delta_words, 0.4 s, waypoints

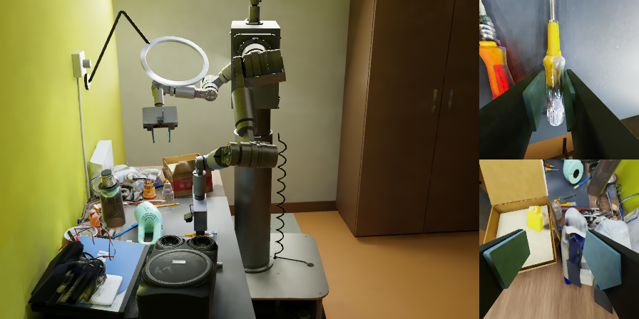R -341 682 2133, 12 72 -68, -98 0 -18, 59. L -139 856 1607, -3 98 21, -10 -21 97, 18. Base. Camera 883, 0 34 94, 100 0 0

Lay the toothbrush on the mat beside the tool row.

R left 1 tipaway 0 open 1 L down 2 away 1 tipaway 0 open 21 B500500500
